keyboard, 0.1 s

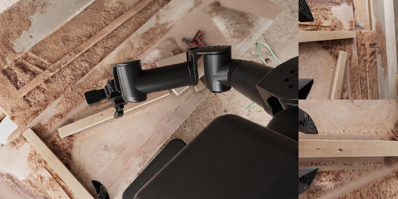R -161 881 269, -28 96 -7, -39 -4 92, 68. L -237 749 -64, -51 57 64, 78 1 62, 105. Camera 940, 0 94 33, 100 0 0

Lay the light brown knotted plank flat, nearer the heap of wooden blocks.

R> d1 f10 w2 x8
